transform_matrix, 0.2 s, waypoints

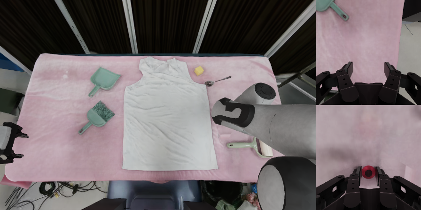R 500 -362 19, 0 0 -100, -100 -3 0, 26. L 315 498 205, 0 0 -100, -100 -4 0, 60. Camera 244 -20 851, 36 2 -93, 3 -100 0
right matrix: 0.032 -0.999 0.001 0.500 -0.999 -0.032 0.001 -0.362 -0.001 -0.001 -1.000 0.019; gripper: 0.026
left matrix: 0.041 -0.999 0.003 0.315 -0.999 -0.041 0.003 0.498 -0.003 -0.004 -1.000 0.205; gripper: 0.060

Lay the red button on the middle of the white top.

right matrix: 0.028 -1.000 0.000 0.500 -1.000 -0.028 0.006 -0.362 -0.006 0.000 -1.000 0.029; gripper: 0.000
left matrix: 0.039 -0.999 0.001 0.315 -0.999 -0.039 0.009 0.498 -0.009 -0.002 -1.000 0.205
